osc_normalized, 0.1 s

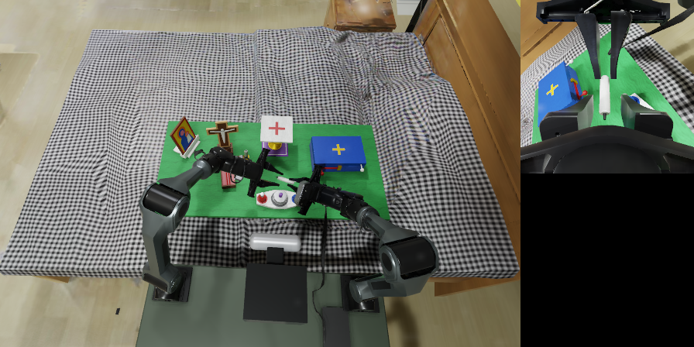R 322 -74 441, 53 69 -50, -82 27 -50, 12. L 331 -26 445, 2 -87 -50, -82 28 -51, 32. Camera -138 21 1347, 47 1 -88, 5 -100 2

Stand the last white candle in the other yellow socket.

[0.000, 0.000, 0.000, 0.000, 0.000, 0.000, 0.89, 0.001, -0.013, -0.005, 0.009, -0.005, -0.009, 0.23]
